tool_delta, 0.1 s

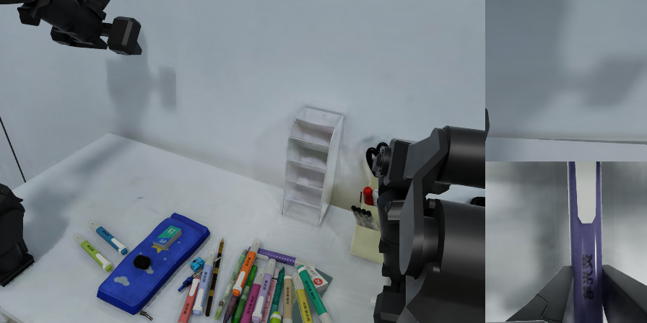R 241 489 344, 25 96 -13, -41 -1 -91, 10. L -249 247 777, 36 63 69, 89 -2 -45, 86. Camera 536, 0 56 83, 100 0 0

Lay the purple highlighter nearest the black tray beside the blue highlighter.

R503501488500500500494 L500500500500500500500
